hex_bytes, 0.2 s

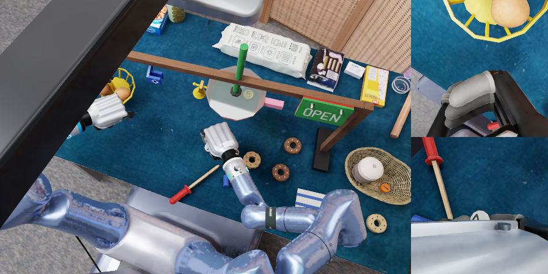R 12 993 332, -37 93 1, -40 -17 90, 27, tips -23 83 133, -28 128 133, -29 83 76, -47 87 73, -63 88 64. L -271 947 400, 10 99 -5, 90 -7 43, 41, tips 33 78 135, 38 138 133, 36 85 76, 53 87 71, 70 91 66. Camera 1083, 0 94 35, 100 0 0

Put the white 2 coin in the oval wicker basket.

71F70872B7617F38BCFFF80080080080080080080080080080080080080080080080080080080080080084C800800800800800800800800800800800800800800800
